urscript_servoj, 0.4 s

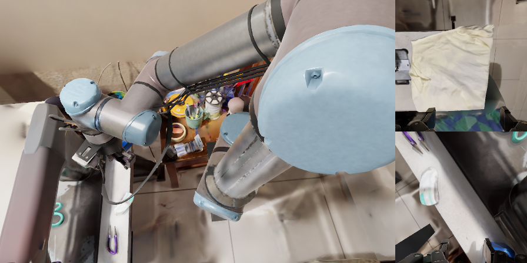R joints 62 -100 142 -133 -87 97, 349 -302 62, 2 3 -100, 82 -57 0, 51. L joints 71 -126 113 -102 -81 -15, 376 337 413, 46 1 -89, 2 100 3, 87. Camera 142 14 765, -4 -49 -87, -99 10 -1
servoj([1.0857, -1.7399, 2.4808, -2.3179, -1.5240, 1.7000]) # right
rq_move(108) # right
servoj([1.2384, -2.1920, 1.9648, -1.7821, -1.4058, -0.2569]) # left
rq_move(2) # left

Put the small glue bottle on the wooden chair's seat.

servoj([1.0964, -1.7517, 2.4940, -2.3236, -1.5006, 1.6901]) # right
rq_move(106) # right
